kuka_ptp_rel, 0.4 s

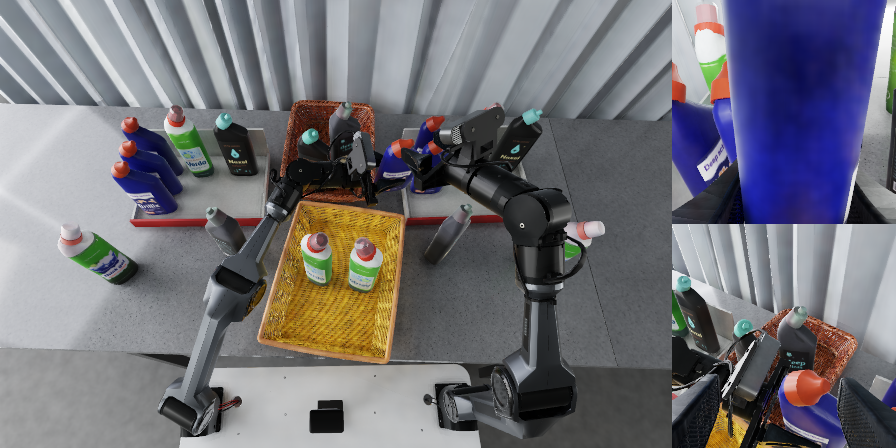R joints 6 88 -115 26 63 -21, 386 -166 412, 77 50 -40, 51 -85 -7, 64. L joints -28 146 -144 -74 55 83, 474 -157 203, 19 -96 -19, -97 -16 -18, 43. Camera -4 -8 926, 44 -1 -90, -2 -100 1

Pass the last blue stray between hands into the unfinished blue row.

R: PTP_REL {A1 0.18, A2 0.24, A3 -0.31, A4 -0.53, A5 0.74, A6 0.37}
R: GRIP(64.6)
L: PTP_REL {A1 -0.02, A2 0.47, A3 0.11, A4 -0.15, A5 -0.14, A6 0.50}
L: GRIP(0.0)
